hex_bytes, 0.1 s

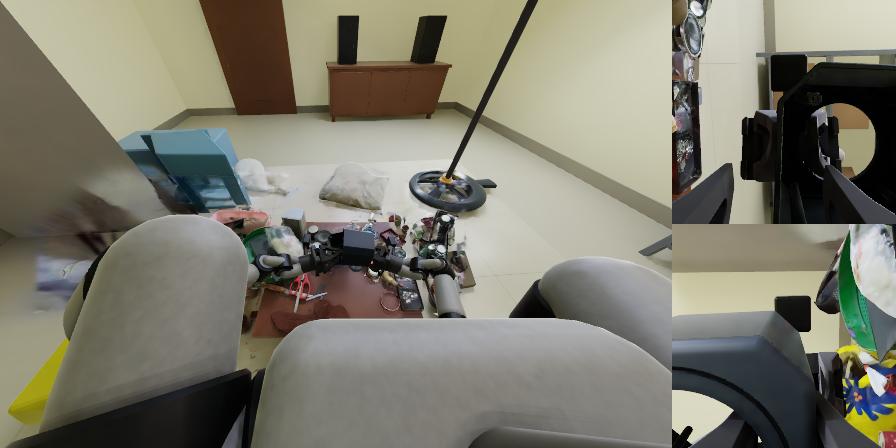R 87 539 386, -93 -10 36, -10 99 0, 24. L 7 541 378, 93 8 35, 10 -99 -3, 40. Base. Camera 737, 0 72 70, 100 0 0

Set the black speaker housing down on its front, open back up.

800800800800800800FFF7FE80282B8008008008E8800800800
